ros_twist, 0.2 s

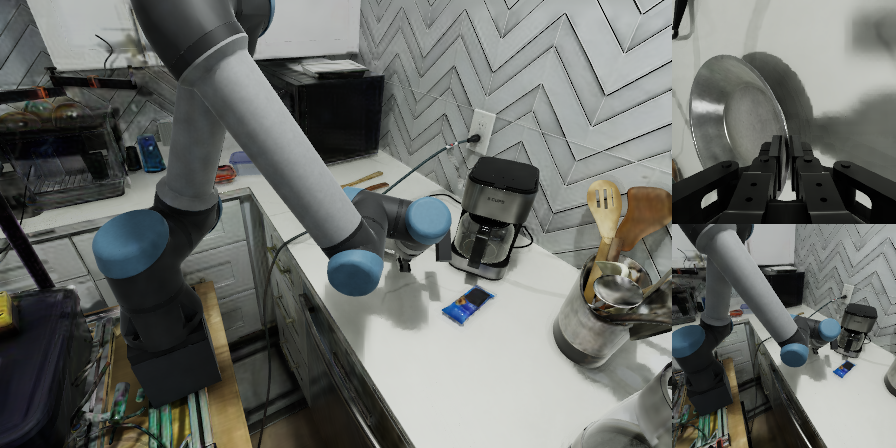R 543 -63 52, 32 57 -76, -38 -65 -66, 6. Camera 98 -566 570, 39 73 -56, 89 -46 1

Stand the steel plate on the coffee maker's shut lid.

twist: {linear: {x: 0.000, y: 0.000, z: -0.002}, angular: {x: 0.00, y: 0.00, z: 0.00}}
gripper: {position: 0.000}
